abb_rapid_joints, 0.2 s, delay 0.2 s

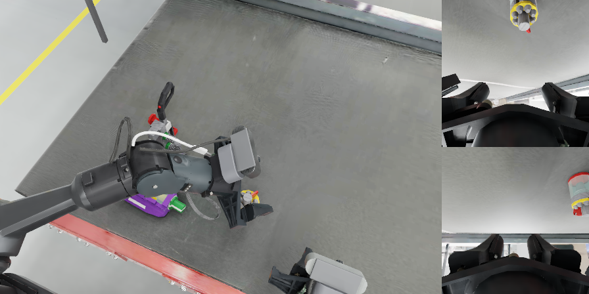R joints -20 53 -36 34 29 -42, 282 -329 179, 82 -3 -57, 3 100 0, 32. L joints -44 119 -119 -11 45 16, 368 -180 220, 41 -66 -63, 87 50 3, 77. Camera 131 -195 760, 46 17 -87, 35 -94 0
T_ROB_R: MoveAbsJ [-19.9,52.7,-35.9,34.1,29.1,-42.4], vmax, fine, tool0;
T_ROB_R: g_MoveTo 32.1;
T_ROB_L: MoveAbsJ [-44.2,119.1,-119.4,-10.7,44.7,16.3], vmax, fine, tool0;
T_ROB_L: g_MoveTo 76.6;

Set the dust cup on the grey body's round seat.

T_ROB_R: g_MoveTo 33.1;
T_ROB_L: MoveAbsJ [-42.0,122.1,-126.3,-9.0,59.1,17.8], vmax, fine, tool0;
T_ROB_L: g_MoveTo 77.6;
